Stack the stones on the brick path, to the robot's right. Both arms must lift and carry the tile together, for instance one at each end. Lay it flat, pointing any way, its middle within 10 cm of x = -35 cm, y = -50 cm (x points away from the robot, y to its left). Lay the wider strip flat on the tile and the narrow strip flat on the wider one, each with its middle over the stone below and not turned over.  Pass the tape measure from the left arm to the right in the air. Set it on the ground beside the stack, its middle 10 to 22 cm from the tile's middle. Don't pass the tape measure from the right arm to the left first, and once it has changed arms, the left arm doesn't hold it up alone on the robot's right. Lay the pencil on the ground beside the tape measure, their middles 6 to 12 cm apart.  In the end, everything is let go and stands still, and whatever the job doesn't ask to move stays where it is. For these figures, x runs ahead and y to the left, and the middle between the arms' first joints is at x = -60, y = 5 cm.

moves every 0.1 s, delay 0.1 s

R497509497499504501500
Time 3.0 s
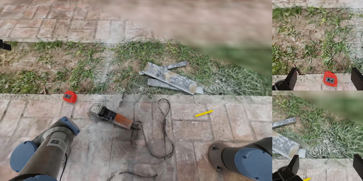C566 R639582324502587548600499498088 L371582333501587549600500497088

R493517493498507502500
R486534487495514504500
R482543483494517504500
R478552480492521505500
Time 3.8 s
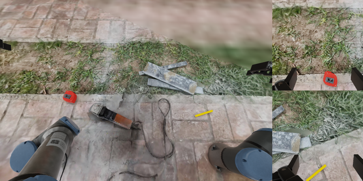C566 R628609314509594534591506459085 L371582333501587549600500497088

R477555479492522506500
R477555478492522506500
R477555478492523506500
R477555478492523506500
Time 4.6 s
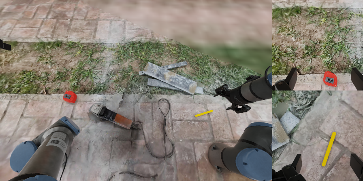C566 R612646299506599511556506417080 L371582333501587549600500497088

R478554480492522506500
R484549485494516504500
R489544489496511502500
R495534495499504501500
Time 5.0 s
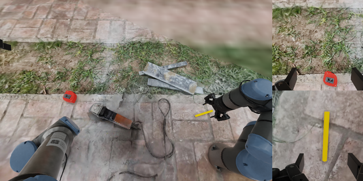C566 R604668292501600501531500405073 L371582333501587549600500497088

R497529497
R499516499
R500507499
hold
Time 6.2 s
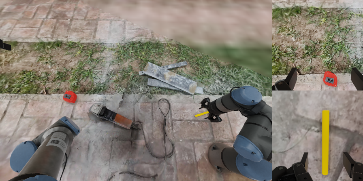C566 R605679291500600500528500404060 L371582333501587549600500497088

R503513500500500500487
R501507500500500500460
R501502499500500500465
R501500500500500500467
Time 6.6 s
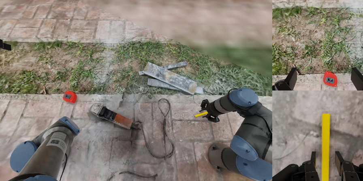C566 R606684292500600500528500404026 L371582333501587549600500497088

R500500500500500500483
R500501500500500500489
R500500500500500500489
R500500500500500500489
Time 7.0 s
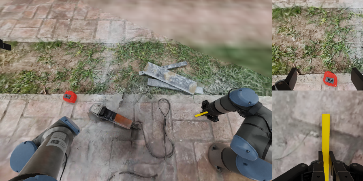C566 R606684292500600500528500404012 L371582333501587549600500497088

hold
R500493500
R500485500
R506470497
R512462493500498500490
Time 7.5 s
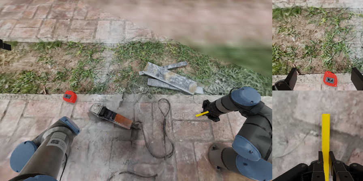C566 R606681291500600500528500404012 L371582333501587549600500497088

R531469483500492500490
R545484474500486500490
R557497468500484500490
R557500467500485500490
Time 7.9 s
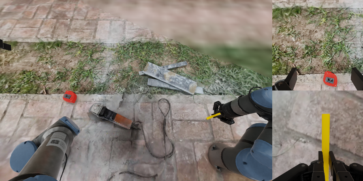C566 R618671284500600500539500408012 L371582333501587549600500497088

R557501467500485500490
R557500466500485500490
R557500467500485500490
R557500467500485500490
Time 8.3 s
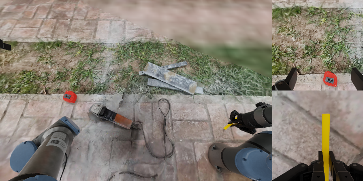C566 R639671272500600500555500417012 L371582333501587549600500497088

R556501467500485500490
R556501466500485500490
R556501467500484500490
R557502467500483500490
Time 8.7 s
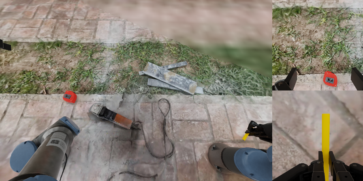C566 R659671260501600500570500429012 L371582333501587549600500497088

R546515474499487500490
R535527479499492500490
R516531490499497500490
R507526494
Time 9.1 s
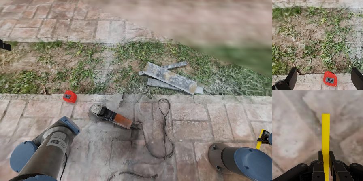C566 R673675252501600500580500439012 L371582333501587549600500497088

R500520499
R500518499
R500510499
R500505499
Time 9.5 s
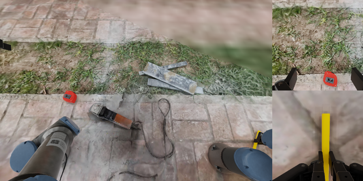C566 R675684250500600500580499440012 L371582333501587549600500497088

hold
hold
R500501500500500500526 L509505503499502501500
R500501500500500500526 L517510505498504501500
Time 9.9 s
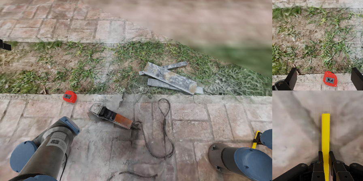C566 R675685250500600500580499440012 L371582333501587549600500497088

R500497499500500500526 L533519510497508502500
R500493499500500500515 L542524512496511502500
R500482500 L552530515496513503500
R500474502 L553531516495513503500
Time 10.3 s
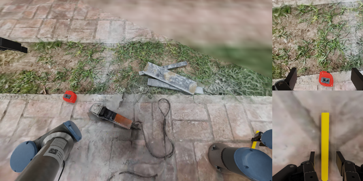C566 R675683250500600500580499440038 L383589336504589546599503487088

R490470515501501500500 L554532516495513504500
R480474527500502500500 L554531516495513504500
R470483540500503500506 L554532515496513504500
R469490543500504500506 L554532516495513503500
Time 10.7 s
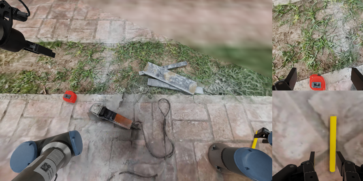C566 R672675254500600500579500439038 L400598341506591540596506472088

R467495545501504500510 L554532516495514503500
R467494545500504500500 L554531516495514503500
R467494545500504500507 L554530516496513504500
R467495545500504500500 L554530516495513504500
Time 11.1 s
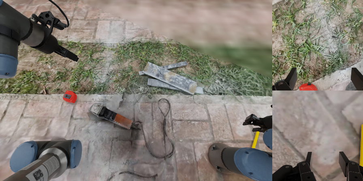C566 R659671272500600500576500435048 L422611347509594533589508454088

R467495545500504500507 L554530516495513504500
R467495545500504500500 L554530516495514503500
R467495545500504500508 L554530516496513503500
R467496545500504500500 L554531517496513504500
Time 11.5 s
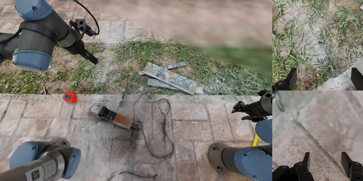C566 R649670286500600500573500432054 L439621351509596526581508442088

R467495545500504500507 L554531517496513504495
R467495545500504500500 L555531516495514504495
R467495545500504500507 L554530516495514503495
R467495545500504500500 L554530516495514504500
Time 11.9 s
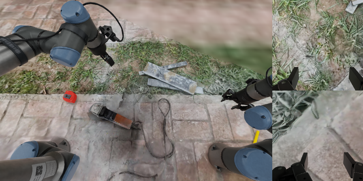C566 R636668305500600500569500428061 L461634358508598518568508427082

R467495545500504500508 L553531516495513504500
R467495544501504500500 L554531515495513504500
R467496545500504500507 L554532515495513503500
R467496545500504500500 L554532515495514503500
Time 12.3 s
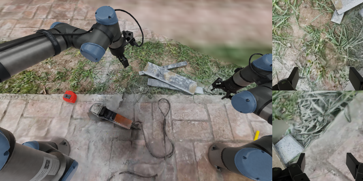C566 R625666321500600500565500424069 L480645363506599511555506416082

R467496545500504500507 L554532516495514503500
R466495544500504500500 L554531516495514504500
R469495542500504500507 L552530515495513504500
R471496539500504500500 L550529514496512504500
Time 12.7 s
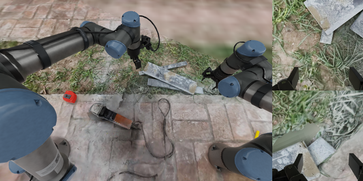C566 R613665337500600500561500421077 L499656369503600504539503408082

R479498529 L538523510497509502500
R483498521 L529517508497507502500
R492499510 L514508503498504501500
R496499504 L507504501
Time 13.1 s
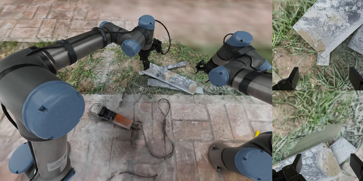C566 R606664347500600500559500419080 L512663372500600500529500404082

L500501499
hold
hold
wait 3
R503510502500501500486 L501509499500500500490
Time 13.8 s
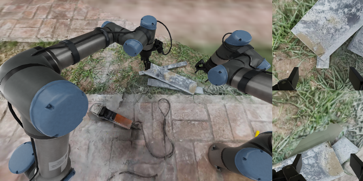C566 R605664348500600500559500419080 L513664372500600500528500404082

R507520503500500500486 L501520498500500500490
R510532503500500500470 L500533497500500500482
R510535502500499500483 L500538497500500500492
R507532501500500500484 L500535497500500500492
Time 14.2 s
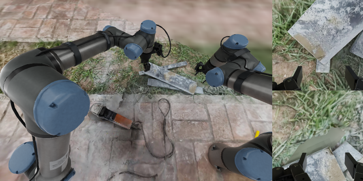C566 R607671349500600500559500419058 L513671372500600500528500404068

R505527501 L500529498
R502515500 L500517498
R502508499 L500509499
L500503499
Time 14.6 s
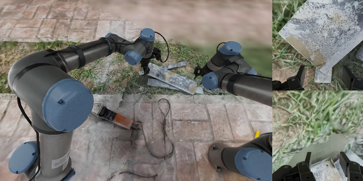C566 R609679349500600500559500419049 L513679372500600500528500404064

L500503499
L500502499
hold
hold
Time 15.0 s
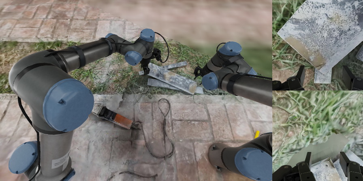C566 R609679349500600500559500419049 L513680371500600500528500404064

hold
hold
R500504501500500500487 L499506500
R500508502500500500487 L499511500501500500500
R499509501500500500487 L500511500
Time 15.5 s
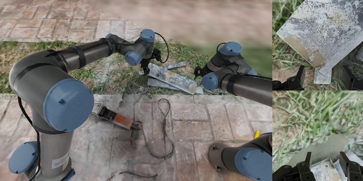C566 R609679349500600500559500419049 L513680371500600500528500404064

R499507500 L500507500
R497503498 L502503501
R495502496 L503501502
R494501495 L504500502
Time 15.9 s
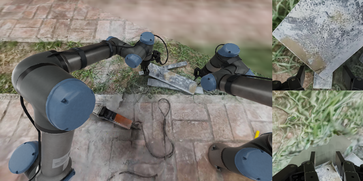C566 R609682349500600500559500419036 L513684371500600501528501404064

R495500495 L503499502
R497500498 L502499501500500500465
R497500499 L501499501500500500465
R498500500 L501499500500500500466
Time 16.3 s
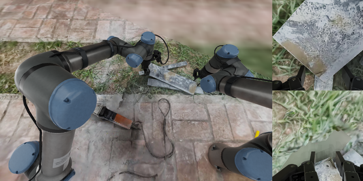C566 R607682348500600500559500419036 L514684372500600501528501404059

R497500500 L502499500500500500475
R498499500499500500481 L502499500500500500475
R498499500499500500481 L501499499500500500476
R498499500500500500481
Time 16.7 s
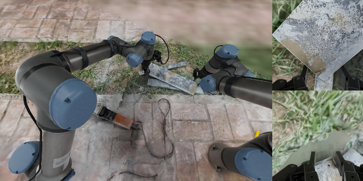C566 R607682348500600500559500419036 L514684372500600501528501404053

R498500501
R498500501
R498500501
R498499501
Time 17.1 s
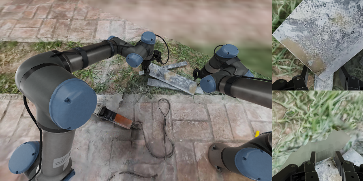C566 R607682348501600500559500419035 L514684372500600501528501404053

R498499501
R498500501
R498500501
R498500501
R498499501
R498499501
R498500501
R498500501
R498498501 L501497499
R498496501 L501495499
R498490501 L501489499
R498485501 L501484500
R500478500500499501484 L504476498
R502474499500499501484 L506473495
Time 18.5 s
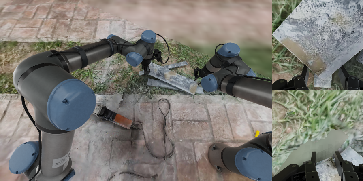C566 R608679347501600500559499419033 L514681372499600500528501404052

R515481492500497501484 L517478480501497500490
R525490487501495501490 L526488468500495500490
R536499481500493501490 L536496455500493499490
R537499480500492501490 L537497453500493499490
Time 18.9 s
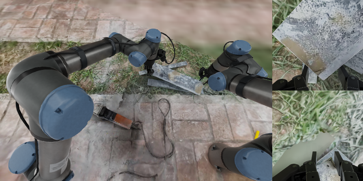C566 R614673344501600500562499422031 L520675364499600501532501405052

R538500479500492500490 L539497452500492499490
R536500479501492500490 L538497454500493499490
R531500482501493501490 L534497459500494499490
R527500484500494501490 L531498463500495499490
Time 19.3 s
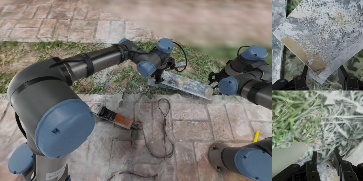C566 R629674336501600500570499428030 L532675347499600500541500409051

R525500486500495501490 L529497466501495499490
R524500486500495501490 L529498467500495499490
R525500486500495501490 L530498466501495499490
R524500486500494501490 L529498467500495499490
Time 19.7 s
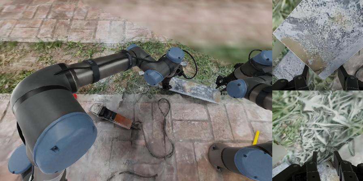C566 R639674330501600500574499433030 L542675335499600500547501412050

R524500485500494501490 L529498466500494500490
R524500485500494501490 L530498467500495499490
R524500485500495501490 L530498467500495499490
R523501486500495501490 L530498467500495499490
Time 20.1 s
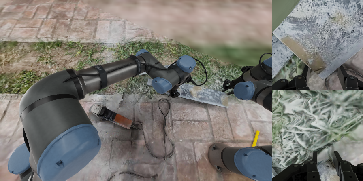C566 R648674324501600500579499438029 L551676323499600500553501415050

R524501485500495501490 L531498467500495499490
R523501485501494501490 L531498467500495499490
R523500485501494501490 L531497467501495499490
R523501485500494501490 L531497466500494499490
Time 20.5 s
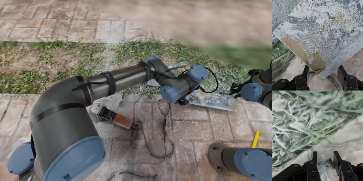C566 R658675319501600500583499443029 L561676311499600500558500419049

R523501485500495501490 L531497467501494499490
R523501484500495501490 L531498467500495499490
R522501485500494501490 L531498467500495499490
R522501486500494501490 L532498467500495499490
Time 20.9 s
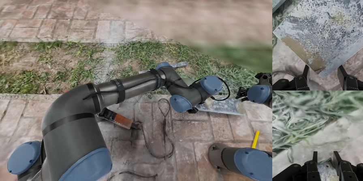C566 R667675313501600500586500449028 L571676299499600500564501423049

R521504486499494501490 L530501468500495499490
R520507487500495501490 L529503470501495499490
R512514491499497501490 L520509481500497499490
R505518494 L512514491
